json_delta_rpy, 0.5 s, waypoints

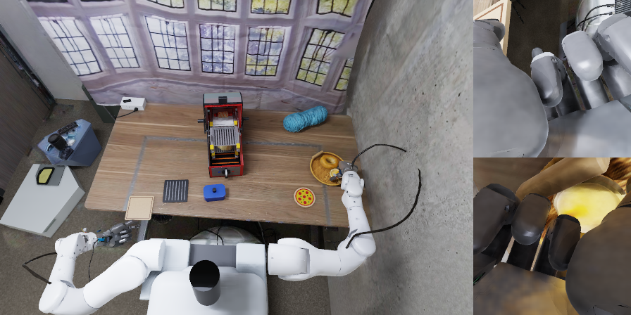R 552 -592 28, 0 0 -100, -81 59 0, 71, tips -54 -125 238, -52 -210 238, -15 -137 142, 7 -135 145, 23 -142 130. L 238 430 2, 45 -89 -9, -10 5 -99, 37, tips -39 141 231, -38 190 233, -12 139 145, 10 140 147, 28 145 133. Camera -161 -49 1350, 52 0 -86, 4 -100 2

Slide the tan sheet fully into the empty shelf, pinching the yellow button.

{"right": {"position": {"x": 2.3, "y": 1.2, "z": 2.7}, "rotation": {"roll": 0.1, "pitch": -0.3, "yaw": 0.1}, "grip": 0.78, "thumb": {"thumb_x": 0.0, "thumb_y": -0.1, "thumb_z": 0.0}, "index": {"index_x": 0.2, "index_y": 0.4, "index_z": 0.0}}, "left": {"position": {"x": 0.9, "y": 0.0, "z": 0.3}, "rotation": {"roll": 0.1, "pitch": -0.1, "yaw": 0.1}, "grip": 0.38, "middle": {"middle_x": 0.0, "middle_y": 0.0, "middle_z": -0.1}}}
